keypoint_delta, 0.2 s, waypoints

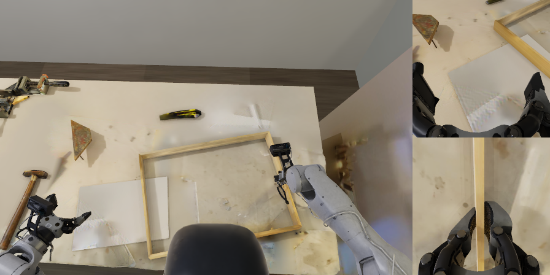R 272 1095 443, -8 91 40, 98 0 19, 9. L -440 966 301, 39 30 87, 91 -2 -41, 121. Camera 1114, -1 87 49, 100 1 0

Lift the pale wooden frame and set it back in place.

R502497501505499501487500497
